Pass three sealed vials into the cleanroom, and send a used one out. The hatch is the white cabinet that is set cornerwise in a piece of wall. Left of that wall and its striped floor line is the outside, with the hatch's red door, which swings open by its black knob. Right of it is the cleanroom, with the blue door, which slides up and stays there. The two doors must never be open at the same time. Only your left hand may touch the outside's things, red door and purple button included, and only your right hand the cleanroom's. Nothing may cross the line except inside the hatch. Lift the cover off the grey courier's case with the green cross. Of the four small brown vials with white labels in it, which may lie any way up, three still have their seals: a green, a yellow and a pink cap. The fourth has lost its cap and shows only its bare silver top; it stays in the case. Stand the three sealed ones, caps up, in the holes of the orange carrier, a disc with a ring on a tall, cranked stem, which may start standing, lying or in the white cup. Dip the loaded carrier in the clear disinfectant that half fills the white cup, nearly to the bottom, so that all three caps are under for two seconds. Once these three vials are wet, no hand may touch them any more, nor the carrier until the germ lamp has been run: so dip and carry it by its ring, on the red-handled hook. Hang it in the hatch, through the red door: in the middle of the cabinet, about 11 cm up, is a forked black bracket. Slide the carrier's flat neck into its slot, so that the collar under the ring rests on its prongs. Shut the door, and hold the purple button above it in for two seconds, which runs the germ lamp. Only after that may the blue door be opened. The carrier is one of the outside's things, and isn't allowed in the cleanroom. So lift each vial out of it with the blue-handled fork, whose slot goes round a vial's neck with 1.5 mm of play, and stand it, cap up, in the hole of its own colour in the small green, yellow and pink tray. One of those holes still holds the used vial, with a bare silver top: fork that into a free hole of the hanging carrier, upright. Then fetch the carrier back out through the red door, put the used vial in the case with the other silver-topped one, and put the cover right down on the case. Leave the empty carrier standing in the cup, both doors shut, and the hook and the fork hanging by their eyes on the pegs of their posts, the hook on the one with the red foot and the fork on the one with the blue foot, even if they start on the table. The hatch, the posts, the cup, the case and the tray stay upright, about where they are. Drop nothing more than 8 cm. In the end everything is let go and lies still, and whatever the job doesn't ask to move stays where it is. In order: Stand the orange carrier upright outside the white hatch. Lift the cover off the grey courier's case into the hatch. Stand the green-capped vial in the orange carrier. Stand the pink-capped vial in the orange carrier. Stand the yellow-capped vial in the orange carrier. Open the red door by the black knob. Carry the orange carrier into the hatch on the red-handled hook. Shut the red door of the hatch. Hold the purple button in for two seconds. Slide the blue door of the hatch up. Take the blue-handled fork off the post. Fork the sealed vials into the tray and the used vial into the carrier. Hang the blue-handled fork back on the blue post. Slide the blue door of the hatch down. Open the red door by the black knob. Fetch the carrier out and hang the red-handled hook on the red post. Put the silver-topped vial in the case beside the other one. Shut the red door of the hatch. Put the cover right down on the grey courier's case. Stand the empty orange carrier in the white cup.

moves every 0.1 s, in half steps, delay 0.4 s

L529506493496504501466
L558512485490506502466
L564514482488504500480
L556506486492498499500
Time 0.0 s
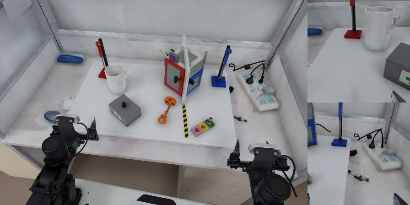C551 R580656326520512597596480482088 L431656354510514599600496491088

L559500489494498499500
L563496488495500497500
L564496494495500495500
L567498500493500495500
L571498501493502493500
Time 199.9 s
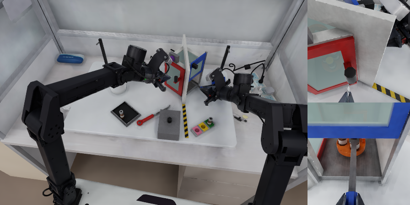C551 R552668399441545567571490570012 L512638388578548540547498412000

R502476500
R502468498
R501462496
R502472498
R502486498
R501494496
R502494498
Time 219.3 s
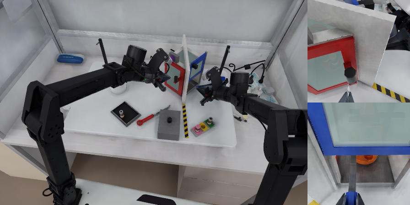C551 R547662393442546567572490569012 L512638388578548540547498412000

R545508447
R545510445
R524486451
R501460459
R491448449
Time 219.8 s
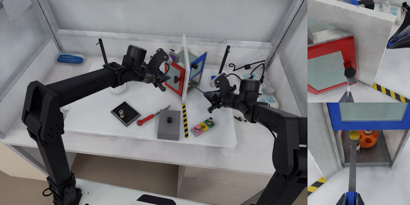C551 R556663383443546568573490568012 L512638388578548540547498412000

R494458434496500503490
R502480422494504503490
R510496423494506503490
R510506443494504503490
R508506444494504503490
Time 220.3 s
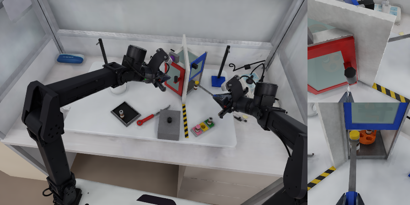C551 R559653372443544569573487568012 L512638388578548540547498412000

R510506433494504503490
R508506444
R510508441496502503490
R510508431496504503490
R506506444
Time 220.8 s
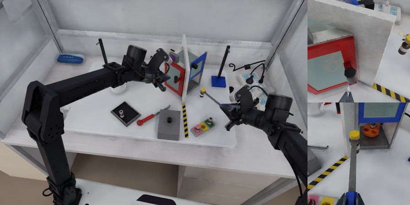C551 R562650358447545572576488563012 L512638388578548540547498412000

R506506444494502503490
R510508431494504503490
R506508442494502503490
R505510440495500505490
R508510431495502505490
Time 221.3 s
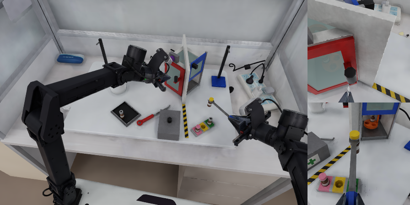C551 R567649343451544575580487559012 L512638388578548540547498412000

R501510441495502505490
R489530453495502507490
R482550459495504507490
R472560491495502507490
R469554522497500505490
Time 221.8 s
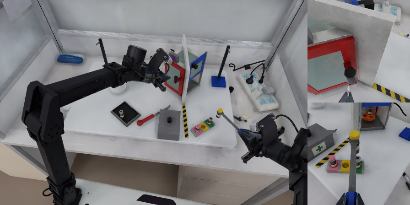C551 R571648329457545578583486554012 L512638388578548540547498412000

R481540532
R487534531
R489532526
R490530522
R493524520
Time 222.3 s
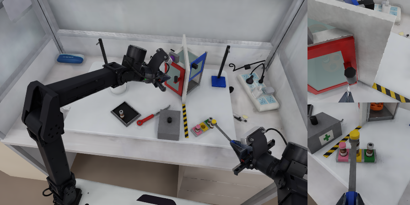C551 R565658327456545578583488554012 L512638388578548540547498412000

R493520516
R496516509
R497518507
R499520506
R497522505
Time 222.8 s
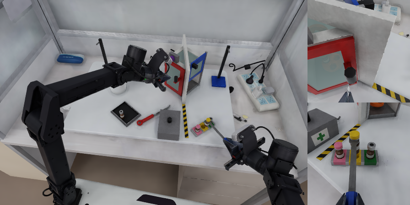C551 R562664332457545578584488553012 L512638388578548540547498412000

R497522505
R499518504
R500512502
R500510500
R500510498
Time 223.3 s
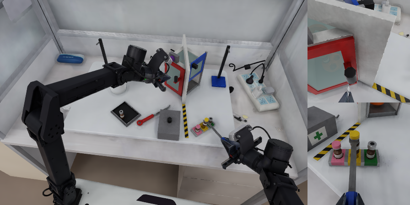C551 R561667334457545578584488553012 L512638388578548540547498412000

R500510498
R500510498
R500508500
R500504500
hold
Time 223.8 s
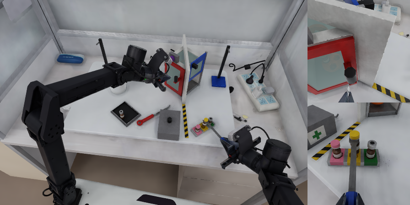C551 R561668334457544579584488553012 L512638388578548540547498412000

hold
hold
R498504498498500502490
R498506498
R498504500
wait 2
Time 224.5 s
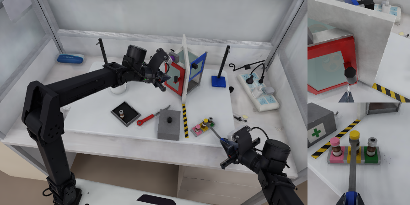C551 R561669334457545578584489553012 L512638388578548540547498412000

hold
R500504500
R500512500
R500512498
hold
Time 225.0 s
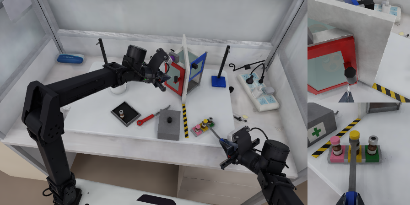C551 R561669334457545578585490552012 L512638388578548540547498412000

hold
hold
hold
hold
R498504500
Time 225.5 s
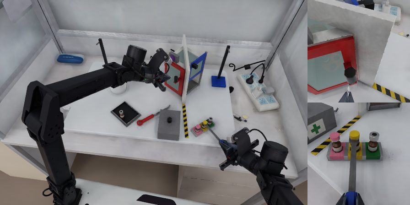C551 R561671333457546578585491553012 L512638388578548540547498412000

R498508500
R500510500
R500508502
R500506500
hold
R501502494
R502502489
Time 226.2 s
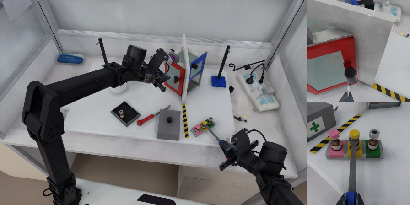C551 R561673334457546578585490552012 L512638388578548540547498412000

R503502485
R505504481
R506504475
R507504470
R520502476498500500490
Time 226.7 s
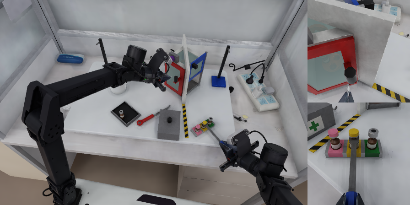C551 R561673333457545579585490552012 L512638388578548540547498412000

R530500484498504502490
R529500493498506502490
R522496496500504500490
R505498505
R494500511
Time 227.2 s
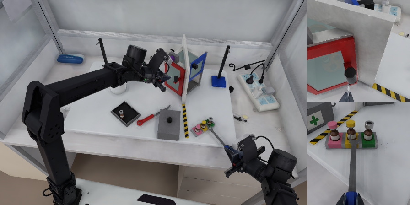C551 R566673328459545579586490550012 L512638388578548540547498412000

R495500515500502502490
R501500516
R499502516
R499504514
R500502512
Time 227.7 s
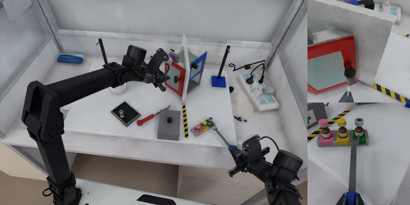C551 R569673329461545580587490548012 L512638388578548540547498412000

R501500506
R503498504
hold
hold
hold
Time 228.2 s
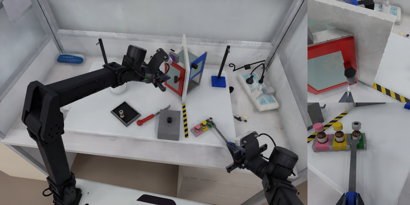C551 R568673332461544581588490547012 L512638388578548540547498412000

hold
hold
hold
hold
R497502505
R494502509498502498490
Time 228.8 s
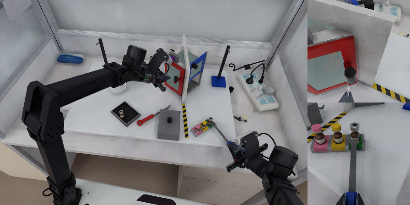C551 R568673332462544581588490546012 L512638388578548540547498412000

R494500513
R497498517
R497496517
R495496515
R495498515
R495498515
R498498509
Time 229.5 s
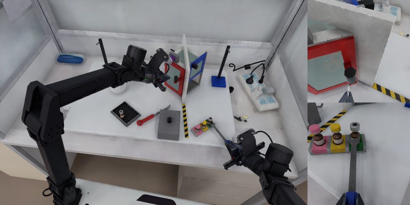C551 R567674335463546581588490546012 L512638388578548540547498412000

hold
hold
hold
R500498502
R500496502
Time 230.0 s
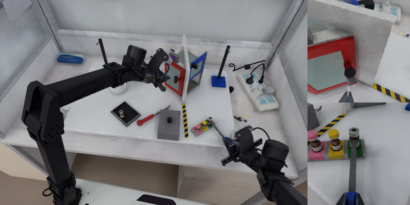C551 R566673337463546581588490546012 L512638388578548540547498412000

R500486502
R500474500
R498466500
R498464498
R497466515498496502490
R496470531498492502490
R489482553500488502490
